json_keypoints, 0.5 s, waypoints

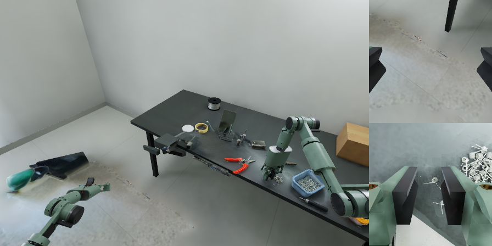R 674 -424 25, -1 0 -100, 15 -99 -1, 21. L 670 449 -32, 74 0 -67, 0 -100 0, 75. Base. Camera 103 1 767, 82 0 -58, 0 -100 0
{"right": {"points": [675.3, -424.3, 144.8, 671.2, -403.2, 24.9, 677.3, -444.2, 24.7]}, "left": {"points": [581.2, 449.8, 48.0, 670.3, 401.7, -32.2, 670.6, 497.1, -32.4]}, "base": [0.0, 0.0, 0.000]}

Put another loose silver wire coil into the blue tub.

{"right": {"points": [677.5, -426.0, 134.7, 673.8, -403.7, 14.9, 680.2, -447.0, 14.6]}, "left": {"points": [581.2, 449.6, 47.8, 670.3, 401.6, -32.4, 670.5, 497.0, -32.5]}}
